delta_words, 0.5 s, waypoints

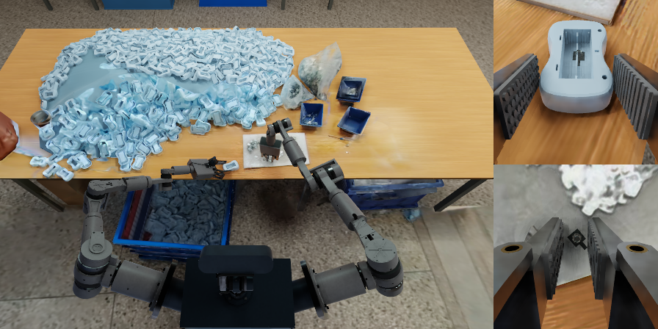R 114 1281 805, 6 98 18, 97 -1 -26, 17. L -108 1285 758, 76 54 38, 44 1 -90, 51. Camera 1306, 0 86 52, 100 0 0

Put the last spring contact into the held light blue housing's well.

R left 2 down 2 away 4 tipaway 0 open 1 L right 0 close 5
